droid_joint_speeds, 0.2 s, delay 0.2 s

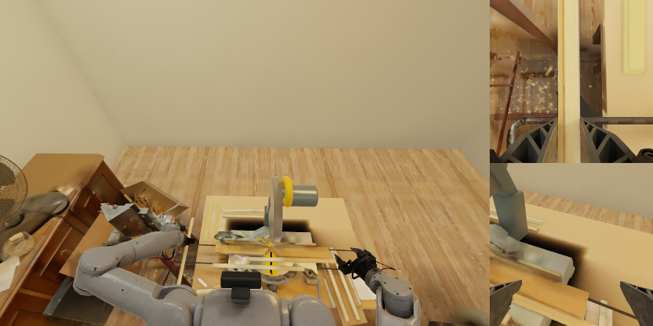R joints 14 57 -8 -127 53 33 49, 249 -419 299, 76 25 -60, 33 -94 2, 78. L joints -39 -22 77 -113 -127 25 28, 350 328 73, 24 -1 -97, 0 -100 2, 16. Camera -80 -26 1239, 66 4 -75, 3 -100 -2

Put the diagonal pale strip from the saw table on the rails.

[0.00, 0.00, 0.00, 0.00, 0.00, 0.00, 0.00, 0.00, 0.00, 0.00, 0.00, 0.00, 0.01, -0.01, -0.01, 0.62]
